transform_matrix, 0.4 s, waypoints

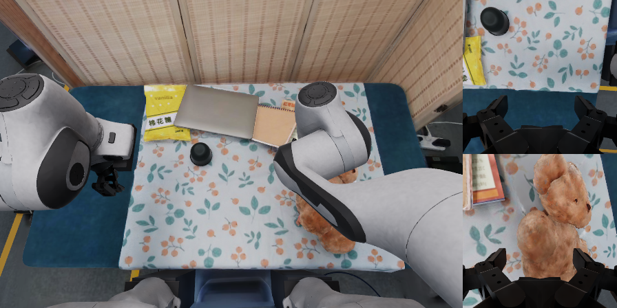R 397 -254 182, -8 -27 -96, -38 -88 28, 85. L 333 264 309, 0 1 -100, -100 -1 0, 85. Camera 144 -13 896, 36 1 -93, 0 -100 -2
right matrix: 0.922 -0.380 -0.075 0.397 -0.386 -0.882 -0.270 -0.254 0.037 0.278 -0.960 0.182; gripper: 0.085
left matrix: 0.011 -1.000 0.001 0.333 -1.000 -0.011 0.007 0.264 -0.007 -0.001 -1.000 0.309; gripper: 0.085

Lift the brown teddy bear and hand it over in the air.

right matrix: 0.925 -0.371 -0.077 0.390 -0.377 -0.885 -0.272 -0.278 0.033 0.281 -0.959 0.090
